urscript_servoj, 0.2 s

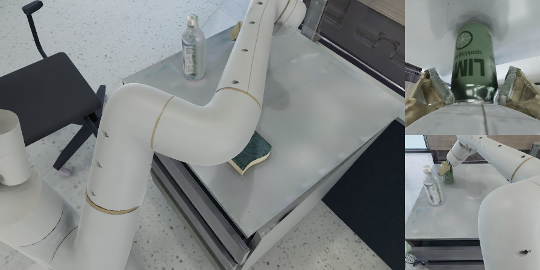R joints 22 33 11 51 15 60 -214, 758 116 80, 33 55 -76, -86 51 0, 100. Camera 170 -408 669, 34 45 -83, 80 -61 0
servoj([0.3863, 0.5726, 0.1879, 0.8977, 0.2584, 1.0485, -3.7317])
rq_move(104)

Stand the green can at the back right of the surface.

servoj([0.3870, 0.5794, 0.1893, 0.8918, 0.2607, 1.0500, -3.7389])
rq_move(164)
